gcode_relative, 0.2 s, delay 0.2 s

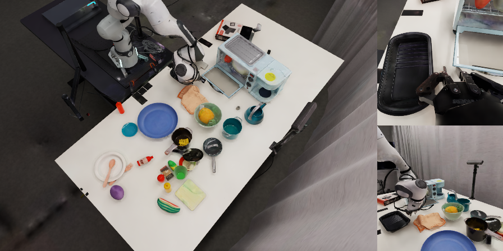R 500 216 29, -5 60 -80, 100 9 0, 35. Camera 1142 -617 1380, -30 34 -89, 74 67 0

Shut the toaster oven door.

G91 G1 X-0.7 Y1.9 Z11.5 A0.0 B0.0 C0.0 S35.4
